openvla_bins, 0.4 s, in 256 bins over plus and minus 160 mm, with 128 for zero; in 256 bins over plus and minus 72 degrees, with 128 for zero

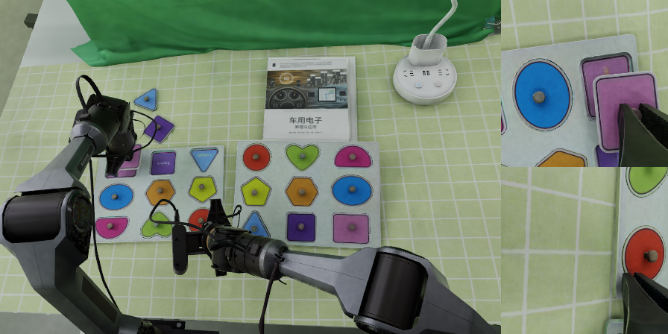R -78 136 852, -22 5 98, -8 -100 3, 4. L -282 -31 923, -15 30 94, 15 -94 32, 12. Camera 837, -12 -41 -90

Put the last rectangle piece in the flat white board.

128 128 128 128 128 128 11 123 134 131 127 127 126 19
